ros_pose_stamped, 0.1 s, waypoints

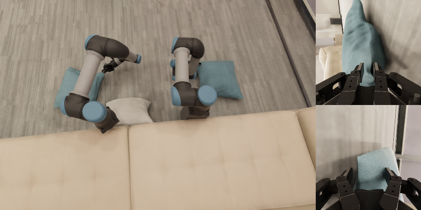R 506 -516 76, 1 -91 -41, 0 -41 91, 59. L 568 402 106, -31 88 -36, 9 -35 -93, 20. Camera -294 10 1534, 30 -5 -95, -15 -99 0
right_pose: {position: {x: 0.5060, y: -0.5163, z: 0.0765}, orientation: {x: 0.839, y: 0.005, z: 0.006, w: 0.544}}
right_gripper: {position: 0.0587}
left_pose: {position: {x: 0.5681, y: 0.4023, z: 0.1057}, orientation: {x: -0.814, y: -0.127, z: 0.106, w: 0.558}}
left_gripper: {position: 0.0199}

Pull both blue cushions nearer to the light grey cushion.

right_pose: {position: {x: 0.5040, y: -0.5160, z: 0.0745}, orientation: {x: 0.840, y: 0.012, z: 0.007, w: 0.543}}
right_gripper: {position: 0.0850}
left_pose: {position: {x: 0.5681, y: 0.4023, z: 0.1057}, orientation: {x: -0.814, y: -0.128, z: 0.108, w: 0.557}}
left_gripper: {position: 0.0762}
